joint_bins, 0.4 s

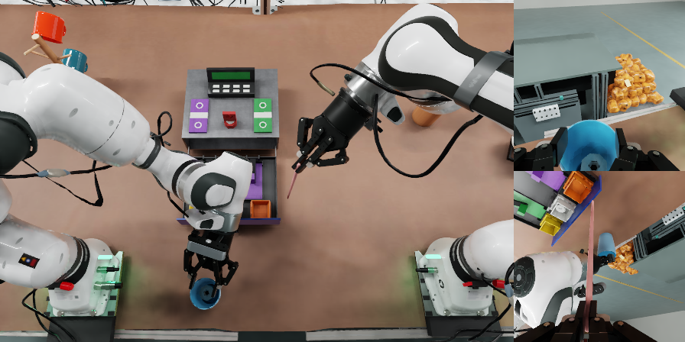R joints 9 -27 34 -138 68 101 67, 158 -61 385, -49 59 -64, -77 -64 0, 7. L joints -21 24 -51 -140 -31 114 145, -76 166 133, -82 28 -50, 32 95 1, 56. Camera -99 22 1033, 36 1 -93, 0 -100 -1

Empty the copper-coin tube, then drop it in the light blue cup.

128 128 128 128 128 128 128 0 145 111 132 130 123 123 121 157
